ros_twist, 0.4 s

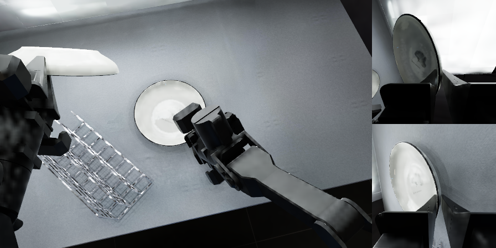R 389 -70 29, 56 27 -78, -71 -33 -63, 5. L 416 135 379, 95 -27 -15, 15 -5 99, 5. Camera 155 -1 753, 35 -8 -93, -22 -98 0

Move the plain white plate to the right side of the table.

right_twist: {linear: {x: -0.001, y: -0.002, z: 0.065}, angular: {x: 0.00, y: 0.00, z: 0.00}}
right_gripper: {position: 0.000}
left_twist: {linear: {x: 0.000, y: 0.000, z: 0.000}, angular: {x: 0.00, y: 0.00, z: 0.00}}
left_gripper: {position: 0.000}
